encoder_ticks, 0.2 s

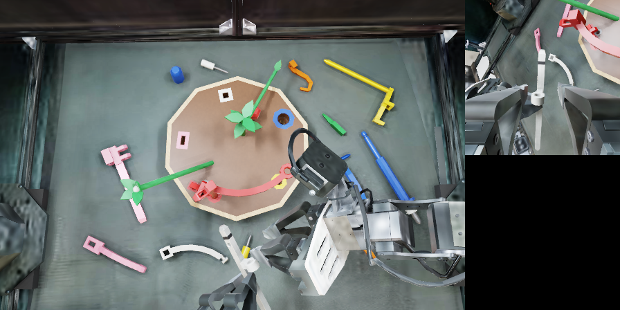R joints -2 -14 33 11 21 42, -9 -31 224, -5 77 -64, 60 -49 -63, 32. L joints -27 17 6 53 65 21, -63 -8 174, 56 -50 -66, 9 -76 65, 10. Camera 2 5 718, 22 1 -98, -1 -100 -1
2023,1884,2418,2178,2285,2527,32,1739,2237,2120,2652,2789,2290,10

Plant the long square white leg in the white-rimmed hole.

2016,1899,2400,2175,2277,2533,32,1730,2241,2117,2661,2788,2296,0
